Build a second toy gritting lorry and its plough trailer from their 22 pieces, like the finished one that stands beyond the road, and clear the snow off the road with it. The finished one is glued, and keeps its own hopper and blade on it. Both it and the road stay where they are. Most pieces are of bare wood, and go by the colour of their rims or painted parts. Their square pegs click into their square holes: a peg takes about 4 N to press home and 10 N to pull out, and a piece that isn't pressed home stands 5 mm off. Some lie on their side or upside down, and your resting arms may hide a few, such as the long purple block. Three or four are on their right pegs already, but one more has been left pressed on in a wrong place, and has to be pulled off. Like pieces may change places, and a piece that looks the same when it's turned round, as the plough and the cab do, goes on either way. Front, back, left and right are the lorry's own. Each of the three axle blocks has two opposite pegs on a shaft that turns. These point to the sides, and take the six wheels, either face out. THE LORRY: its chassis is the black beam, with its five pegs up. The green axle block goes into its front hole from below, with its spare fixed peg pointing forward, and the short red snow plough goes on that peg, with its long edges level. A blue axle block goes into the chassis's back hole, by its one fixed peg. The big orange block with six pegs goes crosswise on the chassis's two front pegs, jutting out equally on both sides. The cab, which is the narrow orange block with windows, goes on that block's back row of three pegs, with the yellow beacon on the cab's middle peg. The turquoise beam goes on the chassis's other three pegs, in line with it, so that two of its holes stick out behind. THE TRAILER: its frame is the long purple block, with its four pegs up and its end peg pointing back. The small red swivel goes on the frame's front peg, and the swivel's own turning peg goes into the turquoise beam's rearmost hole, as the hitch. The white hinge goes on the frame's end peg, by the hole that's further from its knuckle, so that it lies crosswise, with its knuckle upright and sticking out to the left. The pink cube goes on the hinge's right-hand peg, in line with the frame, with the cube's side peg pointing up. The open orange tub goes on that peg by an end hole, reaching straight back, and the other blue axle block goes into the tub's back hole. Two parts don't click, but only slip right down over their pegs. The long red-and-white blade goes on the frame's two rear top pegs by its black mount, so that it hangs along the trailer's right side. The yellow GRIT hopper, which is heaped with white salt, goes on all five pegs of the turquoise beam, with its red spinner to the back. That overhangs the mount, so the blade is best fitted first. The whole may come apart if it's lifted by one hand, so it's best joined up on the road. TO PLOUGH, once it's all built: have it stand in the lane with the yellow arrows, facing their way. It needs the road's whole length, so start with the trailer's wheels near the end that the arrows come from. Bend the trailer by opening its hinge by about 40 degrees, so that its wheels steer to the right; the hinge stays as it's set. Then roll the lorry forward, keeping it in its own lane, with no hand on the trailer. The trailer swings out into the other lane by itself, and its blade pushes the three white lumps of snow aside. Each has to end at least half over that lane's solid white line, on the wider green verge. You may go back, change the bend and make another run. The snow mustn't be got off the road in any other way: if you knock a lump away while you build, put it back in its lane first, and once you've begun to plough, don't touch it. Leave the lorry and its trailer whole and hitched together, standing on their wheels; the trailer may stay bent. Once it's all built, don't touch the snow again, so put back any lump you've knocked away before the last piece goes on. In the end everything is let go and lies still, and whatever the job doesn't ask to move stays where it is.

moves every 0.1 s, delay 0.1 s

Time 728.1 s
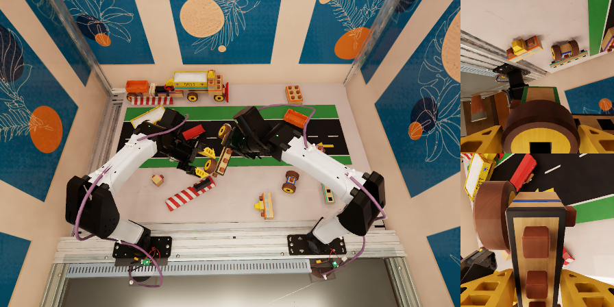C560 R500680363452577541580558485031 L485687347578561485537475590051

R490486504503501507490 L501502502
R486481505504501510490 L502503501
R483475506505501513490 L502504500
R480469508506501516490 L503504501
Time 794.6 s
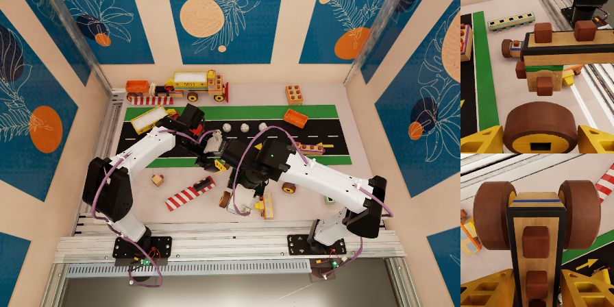C560 R507683325473596508408472528031 L499688351581554478472503404051

L504490495499501495490
L504489495499502495490
L504488495499502495490
L504488495499502495490
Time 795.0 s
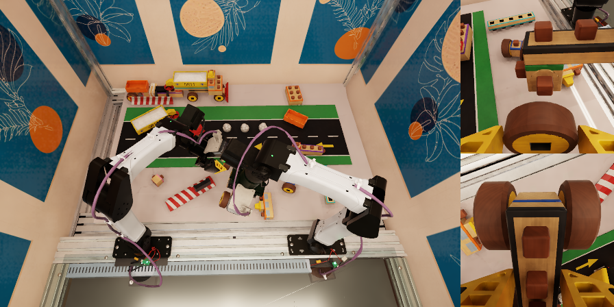C560 R507683325473596508408472528031 L499689351581554477472502404051

L504488495500502495490
L504488495500502496490
L504488495500502496490
L504488496500502496490
L503488496500502496490
L503488496500501496490
L503488496500501496490
L503488496500502496490
L503488496500502496490
L503488496500502496490
L503488496500501496490
L503488496499501496490
L505488495500501496490
L506488495500501496490
L508489495500501496490
L508490495501501496490
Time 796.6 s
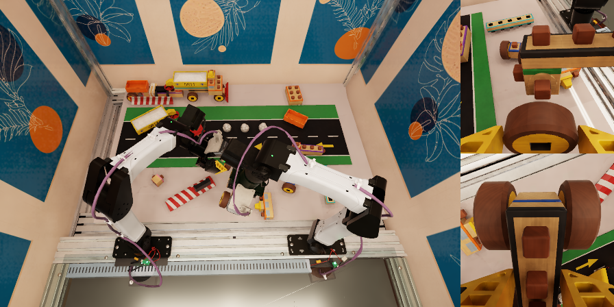C560 R507683325474596508408472528031 L500688350581554476471501404051

L507490496501501496490
L505490497501501496490
L503491497501500497490
L502491497500500497490
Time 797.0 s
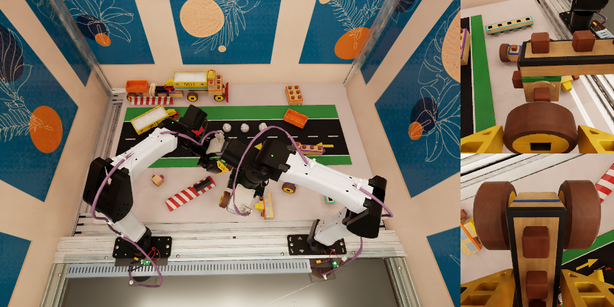C560 R507683325474596508408472528031 L501688350581553476471502404051

L502491497501501497490
L502491497501501497490
L502491497501501497490
L502491497501501497490
L502491497501501497490
L502491497501501497490
L502491497501501497490
L502492497
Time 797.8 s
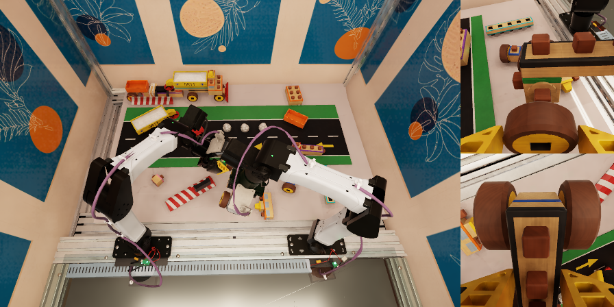C560 R507683325474596508408472528031 L502688350582553476471502404051

L501493498
L500495499
L500498500
hold
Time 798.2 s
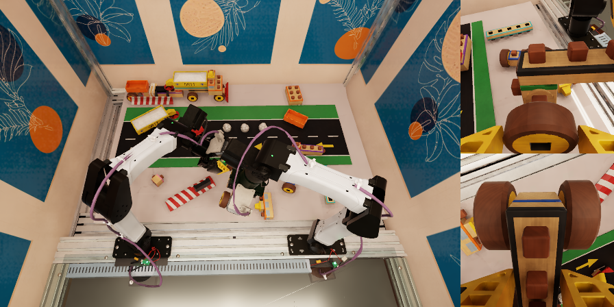C560 R507683325474596508408472528031 L502686349582551476470503405051

hold
L503500500
L506500499
L505500499
L503501500
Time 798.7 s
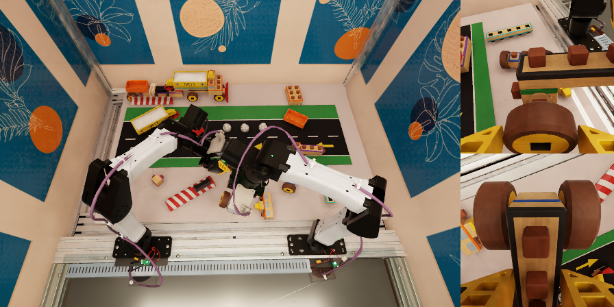C560 R507683325474596508408472528031 L503686349583551476470503405051

L500502501
L499502501
L499502501
L499502501
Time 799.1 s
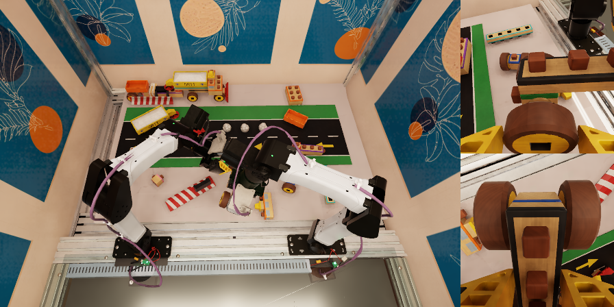C560 R507683325474596508408472528031 L504686349583551476470503405051

L499502501
L499502500
L499502500
L499503501
L499502501
L499502500
L499502500
L499502501
L499503501
L499503500
L499502500
L499503500
L499502500
L499502500
L499502500
L499502500
L499502500
L499502500
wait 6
L501502500
L502502499
L503502499
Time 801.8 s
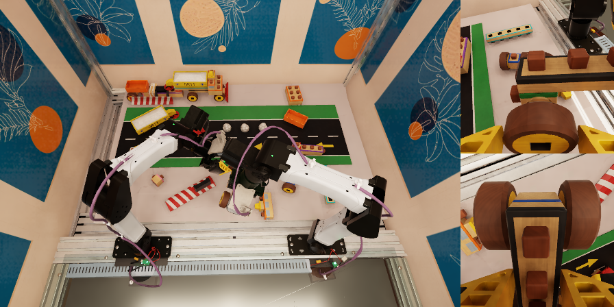C560 R507683325474596508408472528031 L504686349583551476470503405051

L504502499
L504502500
L504502499
R498499501 L503502500
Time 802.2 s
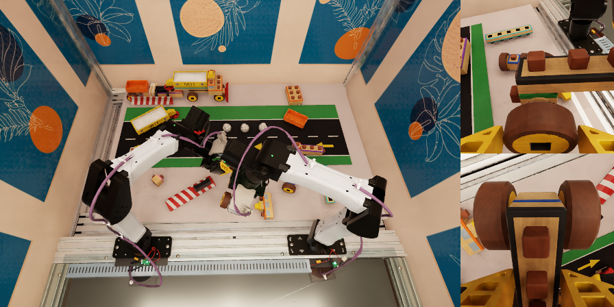C560 R507683324475596507408474528031 L504686348583550476471503404051

R498499501 L503502500
R498499501 L502501500
R498499501 L501501501
R498499501
R498499501
R498499501
R498499501
R498499501
R498499501
R498499501
R498499501
R498499501
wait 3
L497500502
L493499503499500499490
L491499503
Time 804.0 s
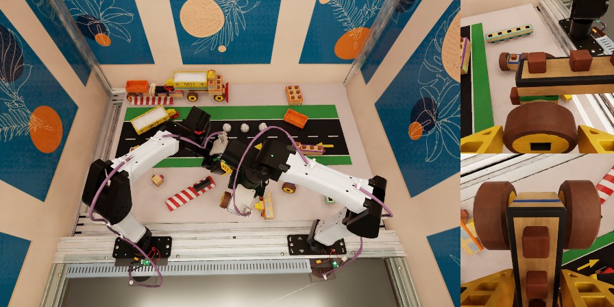C560 R507683325474596508408473528031 L505687348583551476470504405051

L490498502
L491498502
L492498502
L495499501
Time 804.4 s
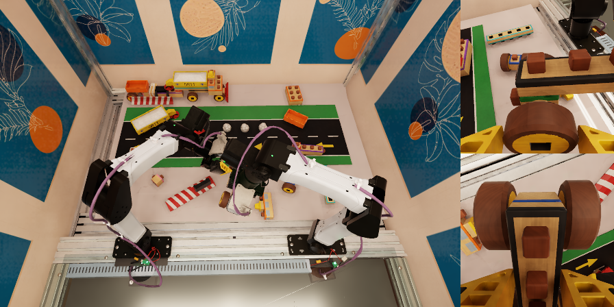C560 R506683325473596508408472528031 L504686349583550476470505405051

L497500500
L498500500
L498500500
L498501499
L499501499
L499501500497499500490
L500502500497499500490
L501502499
L502502499
L502502499
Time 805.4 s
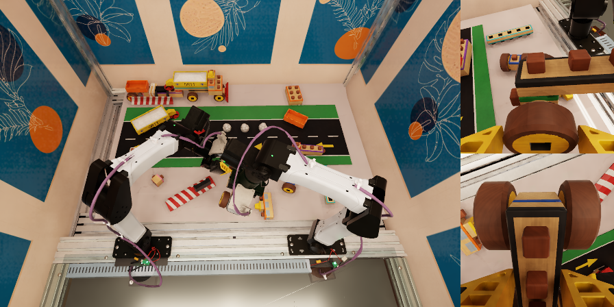C560 R506683325473596508408472528031 L504686349583550476470505405051

L503503499
L503503499
L503504499
L502503499
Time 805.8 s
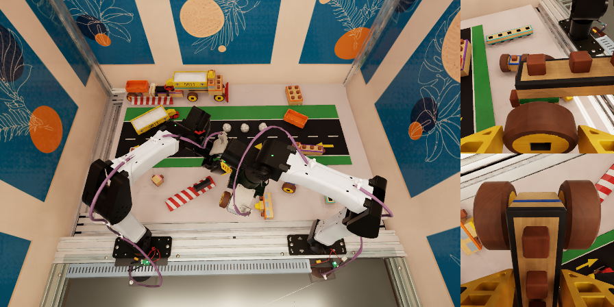C560 R507683325474596508408473528031 L505686348583551476470505405051

L502503500
L502503500
L502503500
L502503500
L501503500
L501503500
L501503500
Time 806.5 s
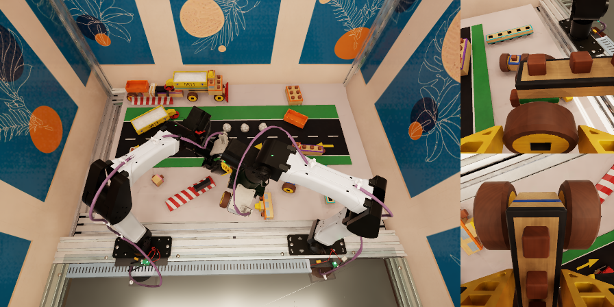C560 R507683325474596508408473528031 L505686348583551476470504405051

L501503500
L501503500
L501503499
L501503499
L501503499
L500503499
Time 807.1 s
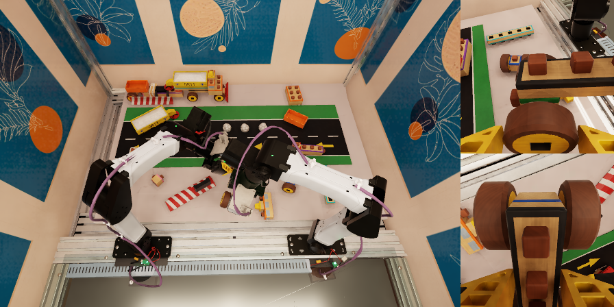C560 R507683325474596508408473528031 L505686348583550477471504404051

L500503499
L500502499
L500503499
L500503499
L500503499
L500503499
L500503499
L500502499
L500502499
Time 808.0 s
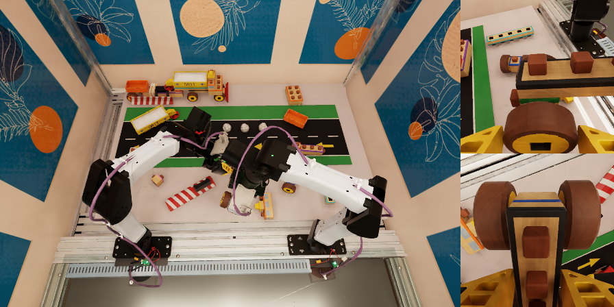C560 R507683325475596508408473528031 L506687348583550476471504405051

L499502499
L499502499
R496499501501499502490 L503502498
R493498502501499503490 L507503497
R488495503502498505490 L507503496499501500490
R482492505504497508490 L507502496499502500490
R476489507505496511490 L507502495
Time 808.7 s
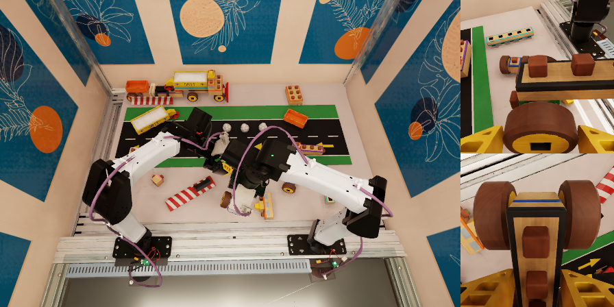C560 R507683325475596508408474528031 L506687348584549476471503404051

R471486508506495513490 L507501494499503499490
R468484509507494515490 L506501494499503499490
R464481510508493517490 L507500493499504499490
R464481510508493517490 L506500493498504496490
R464481510508493517490 L506501493497503494490
R464481510508493517490 L506501493499501496490
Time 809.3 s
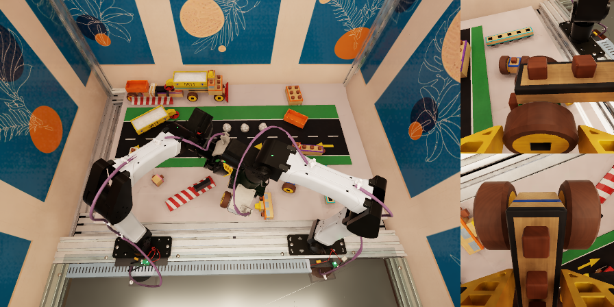C560 R507683325475597508408474528031 L507687348584548476470504405051

R463481511508493517490 L506499493500499500490
R463479511509493519490 L505496494501501503490
R463478511509494519490 L505495494502504506490
R462478511509494519490 L505495495502507503490
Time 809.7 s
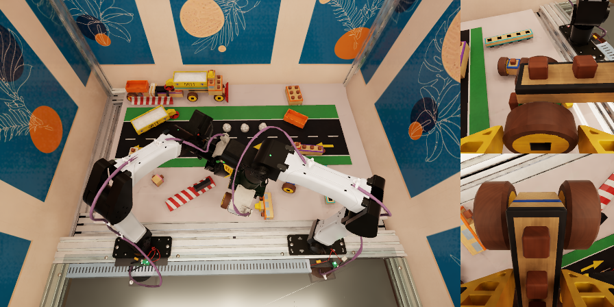C560 R508684324476597507407475529031 L507688348584548476471502404051

R462478511509493519490 L505496495500509500490
R472484508507495514490 L503497497501505498490
R480488506505496510490 L501497498501501498490
R483490505504496509490 L500497498501499499490
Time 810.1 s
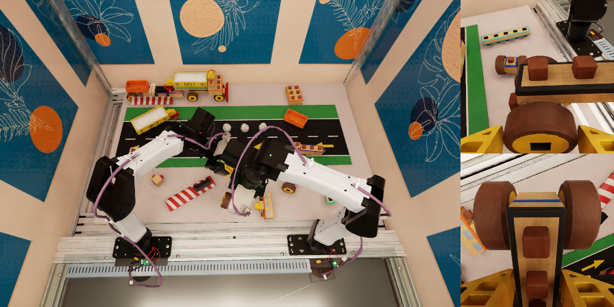C560 R508684324477597507408476530031 L508688348583550473469501405051

R489493503503497506490 L499497499
R493495502502498504490 L497496500502498500490
R496496501502499503490 L496496501502498501490
R499498500501499501490 L496496502503498501490
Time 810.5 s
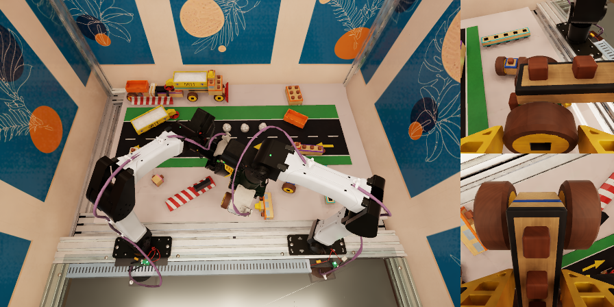C560 R508684324477597507408476530031 L508688348583549473469501405051

R501499500 L496496502503498501490
R503500499500500499490 L495496502503498501490
R506501498499501498490 L495496503503498501490
R509502497499501497490 L494496504503497502490
R511502497499501496490 L494496504503497502490
R511502497498501496490 L494496504503497502490
R511502497498501496490 L494496504503497502490
R511502496499501496490 L494496504503497502490
R510502496499501496490 L495496502503498502490
R511502496498501496490 L495497502502498502490
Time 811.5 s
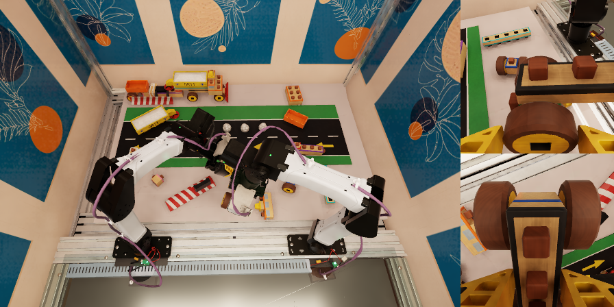C560 R508684325476597507408475530031 L508688348583550475470502405051

R512503496498501495490 L496497501
R512503496498501495490 L497498501
R512503495498501495490 L497498501
R512503496498501495490 L497498501
R512503496498501495490 L497497501
R512503496498501495490 L497497501
R512503496498502495490 L497498501
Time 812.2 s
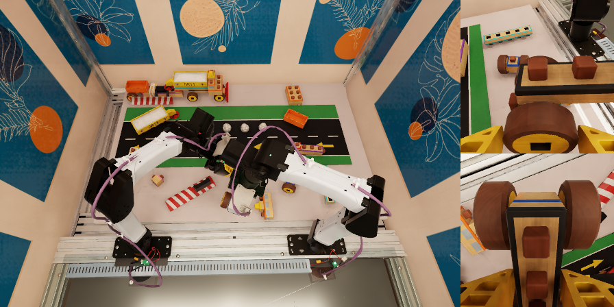C560 R507684325476597507408475529031 L507688348583550475470503405051

R512503496498502495490 L497498501
R512503496498502495490 L498498501
R511503496498502496490 L497498501
R511502496498502496490 L497498501
R511502496498502496490 L498498501
R511502496498502496490 L498498501
R511502496498502496490 L497498501
R511502496498502496490 L497498501
R511502496498501496490 L497498501
R510502496498501496490 L498498501
R510502496498501496490 L497498501
R510502496498501496490 L498498501
R510502496498501496490 L498498501
R502499498500500500490 L499498500500500500490
R494496500502498503490 L500498498
R495496500501498503490 L500498498500501499536
R495496501501499503490 L500498498500501499536
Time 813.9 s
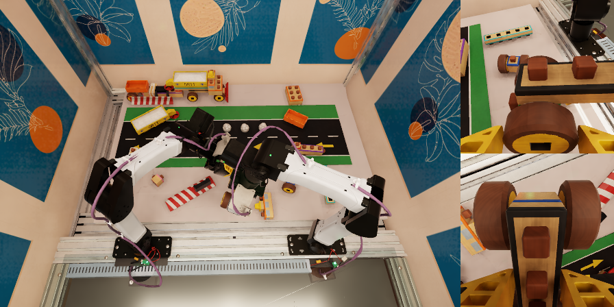C560 R507684325476597507408475529031 L507688348583550476470503405055

R496497501501499502490 L500498498500501499530
R497497501 L500498498
R497497501 L500497498
R497497501 L500498498
